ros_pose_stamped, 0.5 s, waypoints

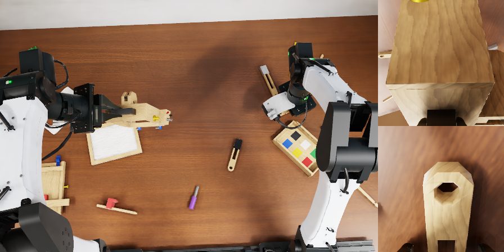R 425 -308 14, 7 -17 -98, 93 37 0, 36. L 333 188 226, 19 -67 -72, 96 -1 27, 14. Camera 27 32 896, 37 -2 -93, -5 -100 0
right_pose: {position: {x: 0.4245, y: -0.3082, z: 0.0138}, orientation: {x: 0.560, y: 0.823, z: -0.054, w: 0.077}}
right_gripper: {position: 0.0361}
left_pose: {position: {x: 0.3331, y: 0.1877, z: 0.2262}, orientation: {x: 0.692, y: 0.617, z: -0.162, w: 0.339}}
left_gripper: {position: 0.0142}

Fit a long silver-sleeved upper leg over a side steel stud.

right_pose: {position: {x: 0.4264, y: -0.3071, z: 0.0149}, orientation: {x: 0.558, y: 0.824, z: -0.054, w: 0.079}}
right_gripper: {position: 0.0000}
left_pose: {position: {x: 0.3332, y: 0.1876, z: 0.2263}, orientation: {x: 0.692, y: 0.617, z: -0.162, w: 0.339}}
left_gripper: {position: 0.0000}
